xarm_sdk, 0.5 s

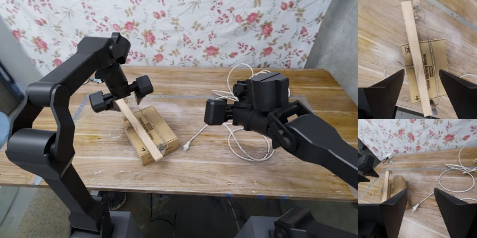R 288 -85 233, 78 43 -46, 32 -90 -30, 45. L 352 213 171, 26 -2 -96, 40 -91 13, 59. Camera -133 19 627, 68 3 -73, 4 -100 -1
right.set_servo_cartesian([288.2, -84.5, 233.5, -147.0, -57.0, -9.1])
right.set_gripper_position(449)
left.set_servo_cartesian([352.0, 213.5, 171.2, 172.2, -13.2, 25.7])
left.set_gripper_position(588)

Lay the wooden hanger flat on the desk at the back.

right.set_servo_cartesian([268.4, -63.0, 225.4, -141.2, -56.3, -10.5])
right.set_gripper_position(383)
left.set_servo_cartesian([347.4, 207.4, 157.0, 174.6, -7.8, 29.2])
left.set_gripper_position(524)
